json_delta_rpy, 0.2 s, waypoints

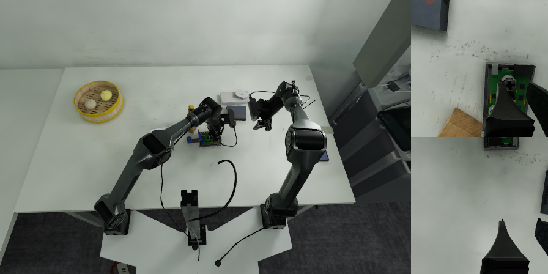R 363 -261 115, 0 34 -94, 100 7 3, 38. L 352 -92 60, 10 -13 -99, -99 -8 -9, 28. Camera -189 -16 972, 49 -3 -87, -3 -100 1

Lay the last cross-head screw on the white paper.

{"right": {"position": {"x": 0.0, "y": -0.1, "z": 0.0}, "rotation": {"roll": 0.0, "pitch": -0.1, "yaw": 0.0}}, "left": {"position": {"x": 0.1, "y": 1.9, "z": 1.1}, "rotation": {"roll": 0.4, "pitch": -0.4, "yaw": -0.1}, "grip": 0.30}}
